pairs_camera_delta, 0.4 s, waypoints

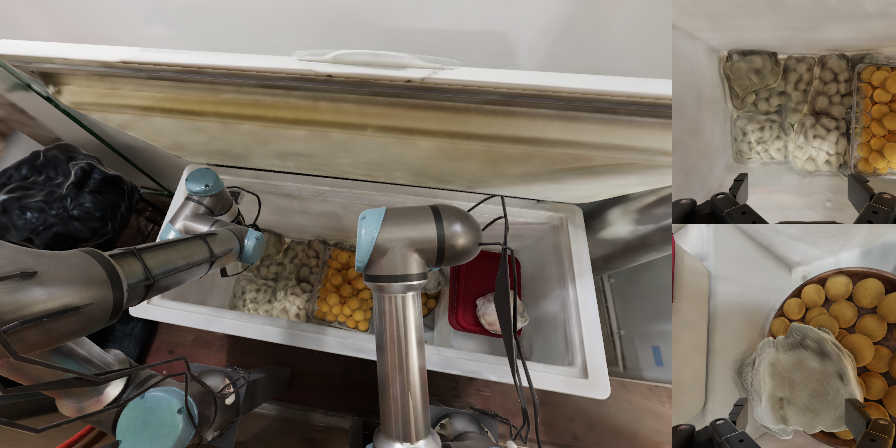R 284 166 1171, 57 48 66, -78 9 61, 84. L -290 57 955, 5 50 86, 98 13 -13, 87. Camera 1456, -7 -37 -92

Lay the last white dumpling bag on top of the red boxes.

R: position x=+27 y=+57 z=+80 rotation rx=-4.1 ry=+5.7 rz=+0.5 | L: rotation rx=+0.0 ry=+0.1 rz=+0.0 grip=-1
